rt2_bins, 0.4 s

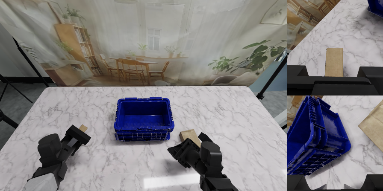R 315 -136 98, 74 37 -56, -21 -67 -71, 34. L 370 340 94, 86 4 -51, -31 -74 -59, 27. Camera 102 -10 715, 68 1 -74, 2 -100 0

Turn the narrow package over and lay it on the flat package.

0 144 95 131 125 127 133 136 142 125 124 147 121 106 188
